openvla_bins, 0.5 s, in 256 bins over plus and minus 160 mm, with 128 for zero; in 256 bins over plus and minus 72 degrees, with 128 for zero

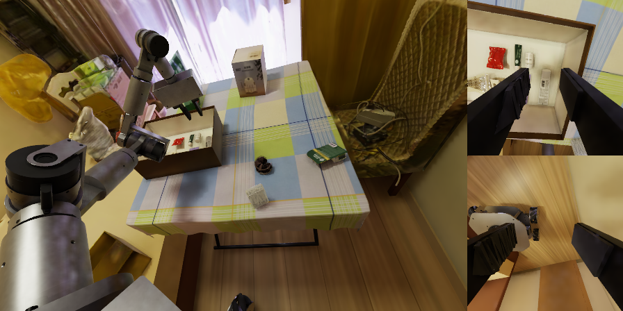R 622 377 267, 9 81 58, 83 26 -49, 72. L -152 -163 783, 28 50 82, 94 -30 -14, 38. Base. Head 35 55. Camera 596, -27 -62 -74

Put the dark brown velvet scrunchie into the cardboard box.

128 128 128 128 128 128 255 221 134 77 130 128 116 209 128 128 128 128 128
